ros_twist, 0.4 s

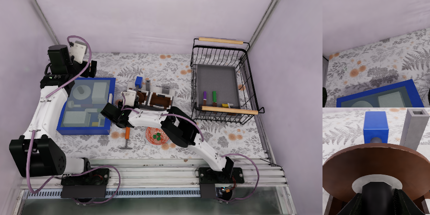R 367 108 90, 90 -21 -39, -22 -98 2, 26. L 427 306 307, 88 -7 -47, -18 -97 -19, 94. Camera -165 8 937, 50 -4 -87, -2 -100 4

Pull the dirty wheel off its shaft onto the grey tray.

right_twist: {linear: {x: 0.000, y: 0.000, z: 0.001}, angular: {x: 0.00, y: 0.00, z: 0.00}}
right_gripper: {position: 0.015}
left_twist: {linear: {x: 0.000, y: 0.000, z: 0.000}, angular: {x: 0.00, y: 0.00, z: 0.00}}
left_gripper: {position: 0.094}
